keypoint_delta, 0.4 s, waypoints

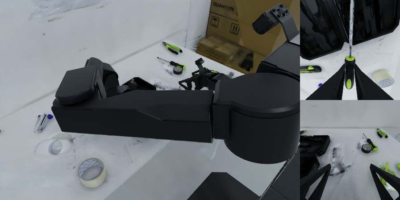R 180 642 870, -66 37 66, 71 0 71, 99. L -146 618 628, 1 100 -2, 48 -2 -88, 22. Camera 708, 0 67 74, 100 0 0

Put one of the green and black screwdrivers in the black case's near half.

R502501501 L596507551492502528501500480
